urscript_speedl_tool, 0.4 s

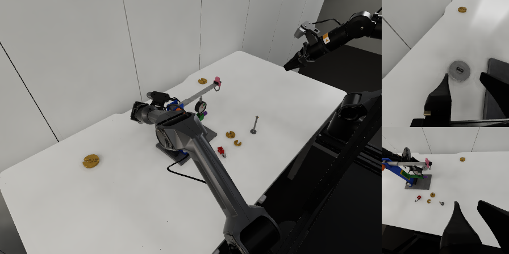R 347 406 737, -56 76 33, 60 9 79, 39. L -112 647 725, 22 71 67, 95 -1 -31, 72. Camera 686, 0 69 72, 100 0 0

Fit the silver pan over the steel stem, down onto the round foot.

speedl(in_tool([0.000, 0.000, 0.000, 0.00, 0.00, 0.00]), a=5) # right
rq_move(154) # right
speedl(in_tool([0.000, -0.001, 0.032, 0.01, -0.02, -0.01]), a=5) # left
rq_move(69) # left
